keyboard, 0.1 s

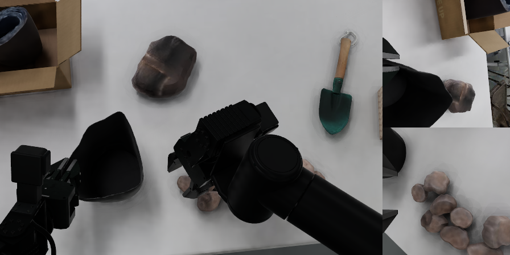R -13 947 219, -32 94 -14, 52 5 -85, 44. L -205 901 223, 15 70 70, 99 -4 -16, 10. Camera 1031, 0 95 31, 100 0 0

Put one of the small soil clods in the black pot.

R> d1 f1 w1 L> f1 x10
